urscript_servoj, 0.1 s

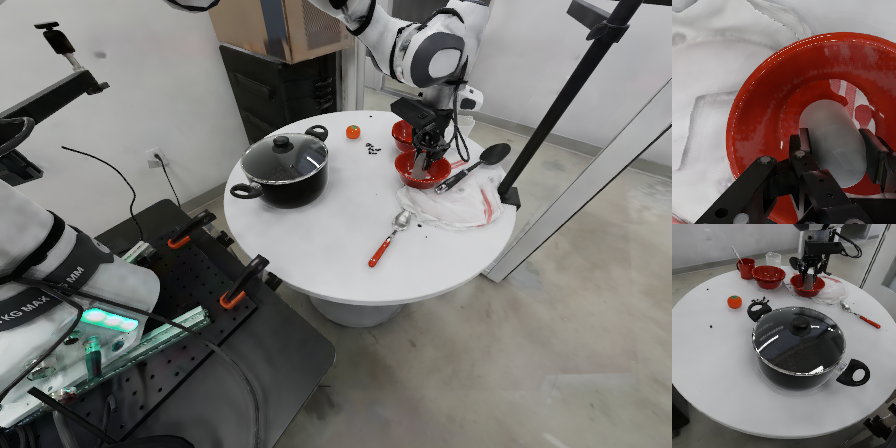R joints -1 66 -22 -64 24 125 4, 724 -203 68, -4 0 -100, 48 87 -2, 39. Camera 129 -381 472, 49 43 -76, 63 -78 -4
servoj([-0.0259, 1.1604, -0.3859, -1.1207, 0.4149, 2.1787, 0.0736])
rq_move(141)

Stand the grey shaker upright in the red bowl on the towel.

servoj([-0.0368, 1.1895, -0.3720, -1.1015, 0.4297, 2.2197, 0.0730])
rq_move(255)
